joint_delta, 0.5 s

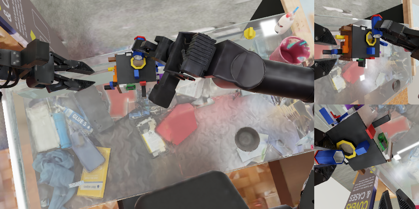R joints -62 -45 65 -122 34 14 66, 496 -11 137, 50 42 -76, 38 68 63, 27. L joints -78 63 -79 -97 43 14 -69, 449 148 136, -11 -73 -68, -99 16 0, 26. Camera 167 23 961, 20 -5 -98, -24 -97 0

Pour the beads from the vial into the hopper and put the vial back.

R497469411563276454546473 L500500500500500500500499
